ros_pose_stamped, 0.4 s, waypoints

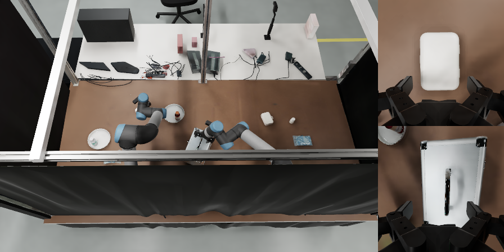R 300 61 263, 11 31 -94, -33 -88 -33, 85. L 636 531 68, 15 15 -98, 73 -68 0, 85. Camera -493 146 2055, 45 0 -89, 1 -100 0
right_pose: {position: {x: 0.3002, y: 0.0614, z: 0.2626}, orientation: {x: -0.970, y: 0.175, z: -0.029, w: 0.165}}
right_gripper: {position: 0.0849}
left_pose: {position: {x: 0.6358, y: 0.5306, z: 0.0683}, orientation: {x: -0.912, y: -0.396, z: -0.097, w: 0.040}}
left_gripper: {position: 0.0848}

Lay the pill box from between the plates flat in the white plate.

right_pose: {position: {x: 0.3006, y: 0.0605, z: 0.2619}, orientation: {x: -0.969, y: 0.175, z: -0.030, w: 0.170}}
left_pose: {position: {x: 0.6358, y: 0.5306, z: 0.0443}, orientation: {x: -0.911, y: -0.400, z: -0.092, w: 0.040}}
left_gripper: {position: 0.0847}
